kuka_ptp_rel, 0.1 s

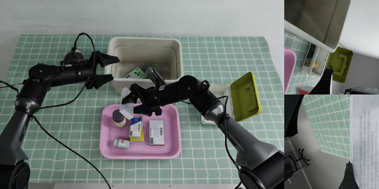R joints 31 97 -82 51 57 27, 287 39 244, 3 79 -62, -27 -59 -76, 48. L joints -4 91 -78 -67 57 -9, 397 100 297, 43 -80 -42, 26 -33 91, 74. Camera 5 -3 862, 46 0 -89, 0 -100 0

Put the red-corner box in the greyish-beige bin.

R: PTP_REL {A1 -0.68, A2 -0.33, A3 1.12, A4 4.47, A5 -0.49, A6 -1.33}
R: GRIP(42.0)
L: PTP_REL {A1 0.88, A2 -3.15, A3 3.62, A4 -1.98, A5 0.16, A6 -1.60}
L: GRIP(72.4)
